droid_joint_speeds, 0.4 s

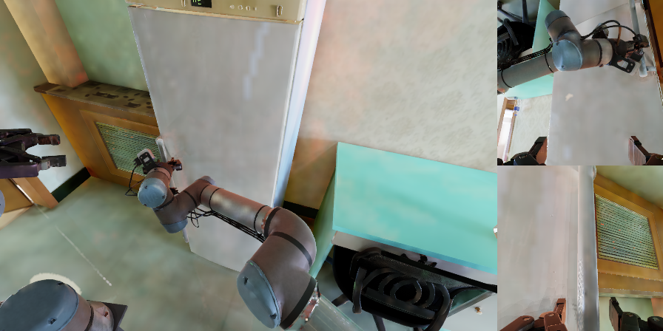R joints 148 -12 28 -168 -126 18, 566 410 144, 88 29 -37, -31 95 0, 51. L joints 116 -141 135 -125 -152 47, 243 451 452, 65 -67 -35, 72 70 0, 87. Camera -112 18 773, 74 6 -67, 11 -99 3

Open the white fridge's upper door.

[0.00, -0.01, 0.01, 0.00, 0.00, 0.00, 0.66, 0.00, 0.00, 0.00, 0.00, 0.00, 0.00, 0.00]
